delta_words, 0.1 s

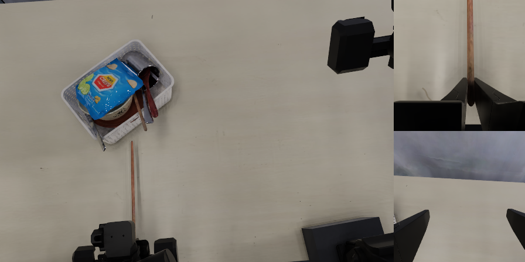R 250 417 274, -14 64 75, 98 1 17, 86. L -128 716 -43, 0 93 37, 100 -3 9, 5. Camera 769, 0 96 26, 100 0 0

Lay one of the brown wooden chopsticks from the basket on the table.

R right 0 L left 12 down 13 near 2 tipaway 1 cw 3 tipleft 2 close 5
